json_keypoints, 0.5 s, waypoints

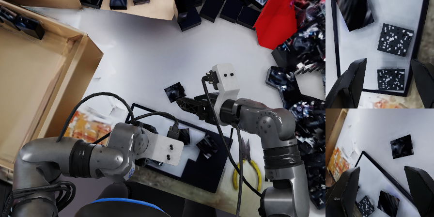R 298 -63 85, 27 71 -65, 31 -71 -63, 52. L 191 14 55, 1 -22 -97, -98 18 -5, 51. Camera 129 -21 888, 18 2 -98, 10 -99 0
{"right": {"points": [265.6, -147.2, 164.0, 287.1, -37.1, 108.2, 309.5, -88.0, 62.7]}, "left": {"points": [190.6, 40.6, 171.6, 156.5, 20.2, 52.9, 226.4, 7.3, 56.4]}}

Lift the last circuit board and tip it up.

{"right": {"points": [263.4, -85.9, 165.1, 291.5, -15.6, 65.3, 327.2, -77.6, 57.6]}, "left": {"points": [206.0, 97.1, 191.4, 192.2, 39.4, 81.0, 263.0, 52.4, 89.0]}}
